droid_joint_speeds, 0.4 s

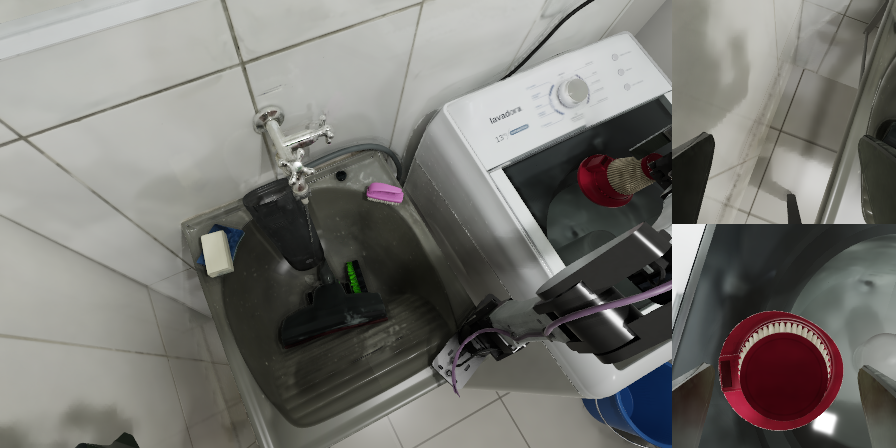R joints -99 84 67 -17 -14 8, -25 -654 213, 10 -83 -54, -97 5 -25, 87. L joints 15 57 75 -51 13 8, 272 272 317, 84 0 -54, 0 -100 0, 87. Camera 150 18 781, 27 -28 -92, -72 -70 0

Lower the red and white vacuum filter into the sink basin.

[0.00, 0.01, 0.00, -0.01, -0.01, -0.02, 0.00, 0.00, 0.00, 0.00, 0.00, 0.00, 0.00, 0.00]
